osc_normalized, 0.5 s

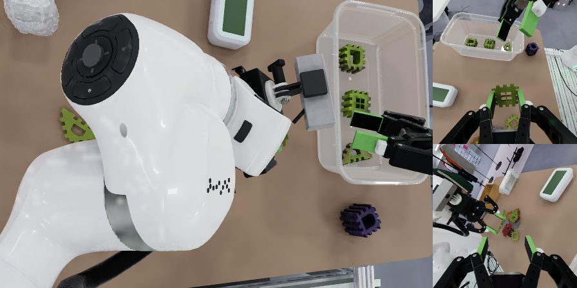R 512 -181 242, 26 84 -48, 45 -55 -70, 74. L 511 -70 190, -6 -73 -68, -98 -10 20, 47. Camera 446 214 721, 8 -36 -93, -2 -93 36

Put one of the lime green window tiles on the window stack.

[0.012, 0.140, 0.026, 0.463, 0.347, 0.083, -0.70, 0.018, -0.142, 0.167, -0.551, -0.198, -0.069, 0.85]
